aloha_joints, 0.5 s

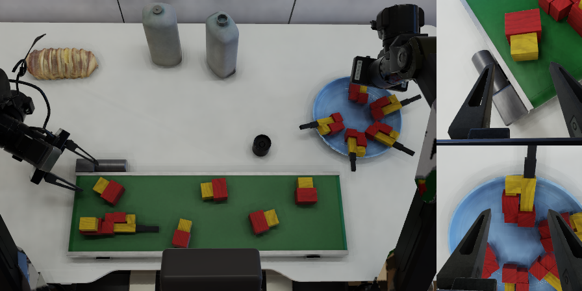R joints 1 126 -103 48 -3 11, 448 -325 79, 36 -2 -93, -15 -99 -4, 54. L joints 6 124 -79 82 -46 147, 238 245 71, -31 -76 -57, -86 48 -17, 55. Camera 1 2 865, 35 -2 -94, 0 -100 2
[0.106, 2.156, -1.373, 1.425, -0.798, 2.571, 0.57, 0.009, 2.197, -1.806, 0.840, -0.046, 0.192, 0.56]

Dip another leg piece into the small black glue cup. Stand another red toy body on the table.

[0.013, 2.167, -1.307, 1.343, -0.795, 2.391, 0.58, 0.011, 2.329, -1.903, 0.918, -0.057, 0.202, 0.56]
